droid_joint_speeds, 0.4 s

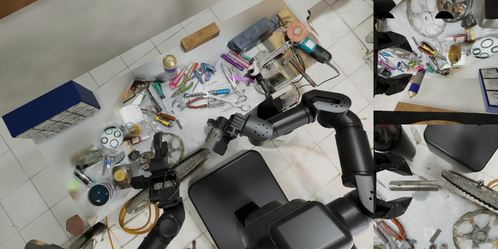R joints -68 -36 95 -117 14 52 69, 401 -42 34, 11 7 -99, 84 53 14, 59. L joints -18 76 -33 -149 163 -48 37, 468 208 209, 68 -33 -65, 66 -11 75, 58. Camera 397 134 1110, 8 -5 -100, -49 -87 0

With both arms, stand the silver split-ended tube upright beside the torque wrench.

[0.04, 0.02, 0.01, 0.07, 0.01, -0.07, -0.04, 0.68, 0.64, 0.11, 0.23, 0.10, -0.11, 0.49, -0.81, 0.46]
